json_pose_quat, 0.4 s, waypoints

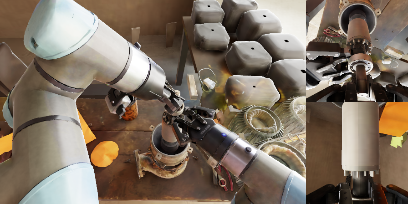R 314 -18 412, 72 68 -16, -69 73 1, 30. L 315 -16 472, 30 -56 -77, 88 47 0, 20. Camera 42 38 815, 60 1 -80, 2 -100 0
{"right": {"position": [0.314, -0.018, 0.412], "rotation": [0.601, -0.277, 0.709, 0.244], "gripper": 0.030}, "left": {"position": [0.315, -0.016, 0.472], "rotation": [0.288, 0.483, 0.809, -0.173], "gripper": 0.020}}

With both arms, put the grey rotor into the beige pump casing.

{"right": {"position": [0.315, -0.018, 0.409], "rotation": [0.605, -0.280, 0.705, 0.240], "gripper": 0.000}, "left": {"position": [0.317, -0.017, 0.471], "rotation": [0.292, 0.480, 0.807, -0.179], "gripper": 0.000}}
